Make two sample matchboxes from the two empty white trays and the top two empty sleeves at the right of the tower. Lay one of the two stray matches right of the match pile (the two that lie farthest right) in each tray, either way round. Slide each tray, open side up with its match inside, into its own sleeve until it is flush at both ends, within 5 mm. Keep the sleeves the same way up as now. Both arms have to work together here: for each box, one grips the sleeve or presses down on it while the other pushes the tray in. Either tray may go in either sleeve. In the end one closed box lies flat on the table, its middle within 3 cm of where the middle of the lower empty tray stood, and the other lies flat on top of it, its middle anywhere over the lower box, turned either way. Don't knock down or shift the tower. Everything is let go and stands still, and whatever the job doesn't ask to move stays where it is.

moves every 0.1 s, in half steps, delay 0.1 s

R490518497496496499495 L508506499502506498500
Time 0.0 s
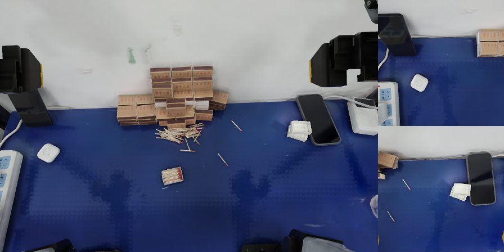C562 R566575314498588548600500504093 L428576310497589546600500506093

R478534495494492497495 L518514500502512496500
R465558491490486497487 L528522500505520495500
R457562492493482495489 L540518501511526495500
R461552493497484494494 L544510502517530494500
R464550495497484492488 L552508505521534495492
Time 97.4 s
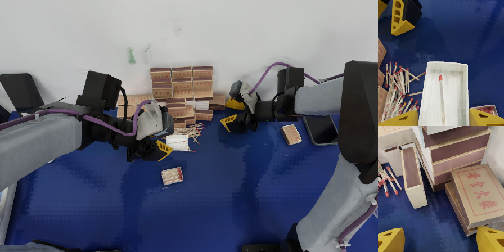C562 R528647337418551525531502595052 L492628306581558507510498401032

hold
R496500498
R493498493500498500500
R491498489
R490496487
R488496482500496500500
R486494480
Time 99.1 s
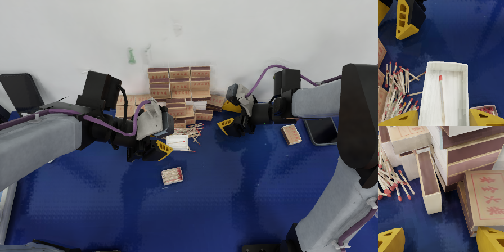C562 R526646335417551523528502596052 L492628306581558507510498401032

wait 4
R512498500500504500500
R523498497498508500500
R524498503498516500500
R527498513498524500500
R526498530500536498500
R530496548502548496500
R533496561505556495500
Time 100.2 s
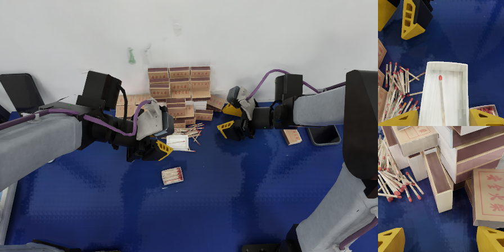C562 R526646332418550528535506593052 L492628306581558507510498401032

R534492569507558493500
R530490564509548493500
R528488562511544493500
R531488560511542493500
R528490552511538493500
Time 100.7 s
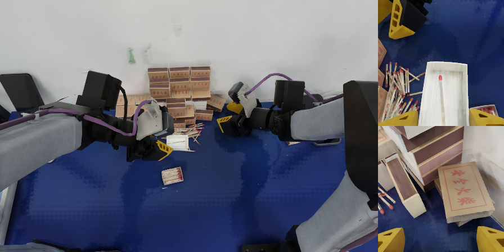C562 R527646337428552545556507582052 L492628306581558507510498401032

R522490549511532493500
R517488544511528493500
R513488540511522495500
R516490534511520495500
R522490533511516495500
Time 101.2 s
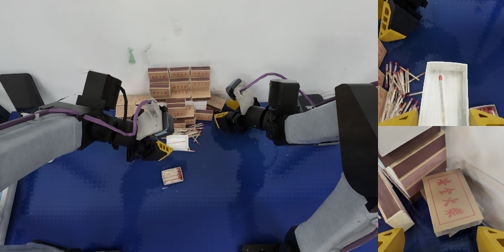C562 R526646340433553552564506576052 L492628306581558507510498401032

R524492529511516495500
R523492529511514495500
R523492529511514493500
R523492527509512493500
R519494523509510495500
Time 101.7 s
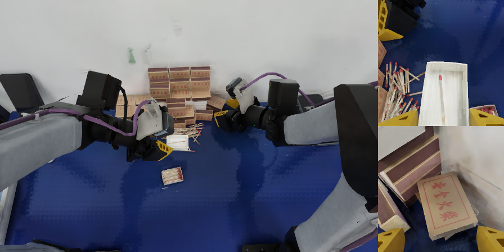C562 R527646341435553554566505575052 L492628306581558507510498401032

R516494518506508497500
R508494513504504499500
R505498507
R503500504
R503500504
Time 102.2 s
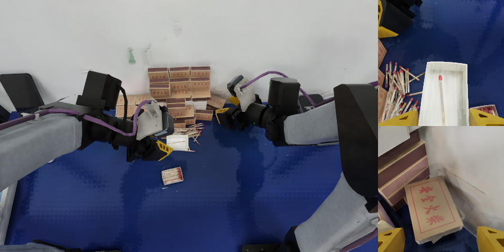C562 R528645343438552558569502573052 L492628306581558507510498401032

R503498504
hold
hold
hold
hold
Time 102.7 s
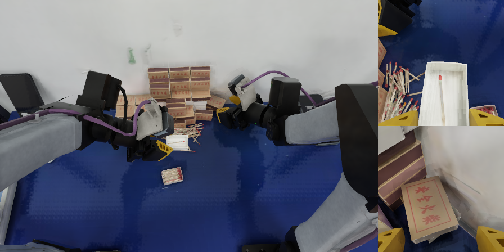C562 R529645344438552559569501572052 L492628306581558507510498401032

R498502498
R499504496
R499504496
R499504494
R501502492498500500500
R495502493
R491502495500498500500
R486502496
R484502500500496500500
R480502501500494500500
R477502503500494500500
R480506499
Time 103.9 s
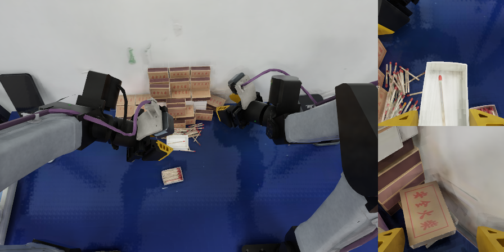C562 R528644345438551559569500572052 L492628306581558507510498401032

R484512496
R489514495
R489514495
R489514493
R489514493
R489512495
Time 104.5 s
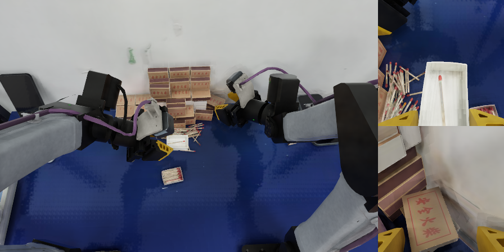C562 R527643345437551559568500573052 L492628306581558507510498401032

R492508497
R498504498
hold
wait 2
R500498500500500500494
R502498500500500500494
